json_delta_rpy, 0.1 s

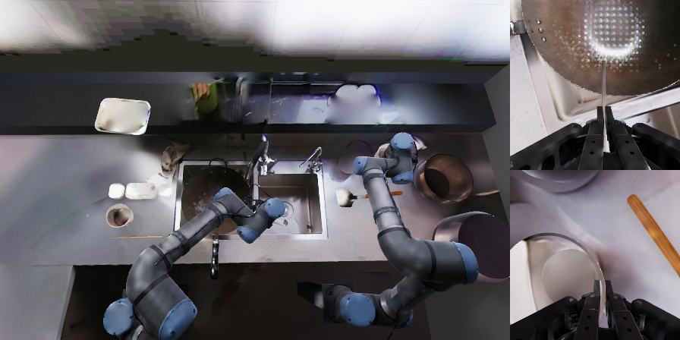R 618 -710 117, 1 -25 -97, -86 49 -13, 7. L 393 -59 81, 8 25 -96, 96 -29 0, 4. Camera 169 -23 1413, 32 -4 -95, -2 -100 3

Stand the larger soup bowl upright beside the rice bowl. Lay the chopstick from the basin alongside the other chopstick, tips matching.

{"right": {"grip": 0.00}, "left": {"position": {"x": -4.9, "y": 25.7, "z": 0.3}, "rotation": {"roll": -0.5, "pitch": -0.1, "yaw": 0.7}, "grip": 0.00}}
